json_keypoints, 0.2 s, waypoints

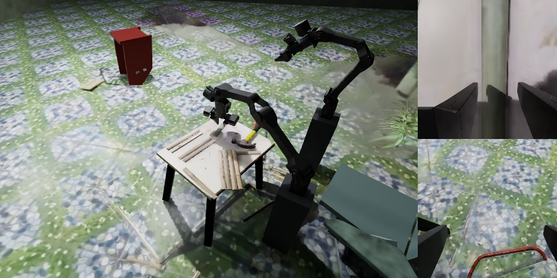R 351 -309 289, 76 0 -65, 2 -100 1, 86. L 483 124 36, 5 -21 -98, -100 -4 -4, 36. Camera 13 1044 862, 38 -64 -67, -86 -51 0
{"right": {"points": [259.6, -309.1, 366.7, 350.2, -255.6, 288.4, 351.9, -361.5, 289.6]}, "left": {"points": [477.6, 149.3, 153.3, 455.7, 122.5, 35.1, 511.2, 124.9, 37.4]}}

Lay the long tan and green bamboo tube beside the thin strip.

{"right": {"points": [259.5, -309.1, 366.7, 350.1, -255.5, 288.5, 351.9, -361.5, 289.7]}, "left": {"points": [478.1, 149.8, 152.7, 456.3, 123.2, 34.3, 512.8, 125.5, 36.9]}}
